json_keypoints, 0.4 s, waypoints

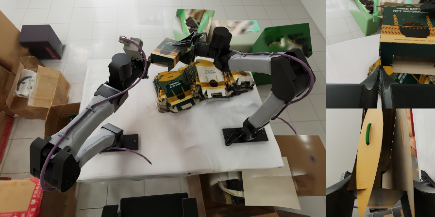R 347 18 226, 38 91 -14, -25 -4 -97, 59. L 285 141 222, 85 -49 -20, -45 -87 21, 1. Camera -176 132 776, 41 -7 -91, -8 -100 4
{"right": {"points": [301.6, -91.6, 243.2, 357.0, 19.9, 264.5, 337.1, 16.6, 188.5]}, "left": {"points": [183.1, 199.2, 245.7, 280.4, 131.6, 223.8, 289.9, 150.2, 219.4]}}

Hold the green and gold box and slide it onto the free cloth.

{"right": {"points": [298.6, -91.1, 237.5, 352.8, 19.3, 249.3, 337.7, 17.3, 192.8]}, "left": {"points": [182.3, 196.6, 250.0, 278.9, 128.8, 225.9, 288.8, 146.2, 225.1]}}
